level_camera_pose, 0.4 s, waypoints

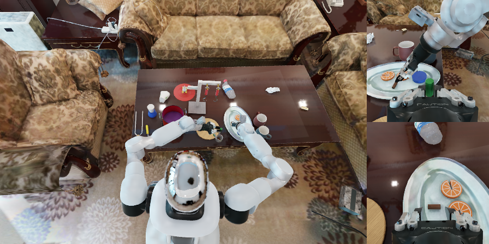R 423 1341 739, 4 78 62, 100 0 -6, 45. L 280 1228 616, 86 50 11, 12 1 -99, 16. Camera 1405, 1 87 48, 100 -1 0
R606835435504578562600500494045 L570807404586550511512501401016

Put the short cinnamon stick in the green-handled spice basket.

R606846440504579562600500495046 L570807404586550511512501401000
